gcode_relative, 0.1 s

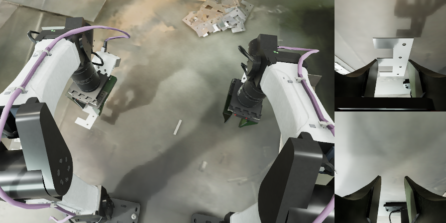R 296 -147 68, 2 3 -100, -15 -99 -3, 37. L 262 255 75, -2 2 -100, -25 -97 -1, 48. Camera 67 4 696, 33 6 -94, 17 -99 0

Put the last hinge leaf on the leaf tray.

T1 G91 G1 X-2.2 Y6.7 Z-0.3 A0.4 B-0.1 C-0.4 S38.1
T2 G91 G1 X0.0 Y9.5 Z-0.7 A0.3 B-0.1 C0.9 S4.5
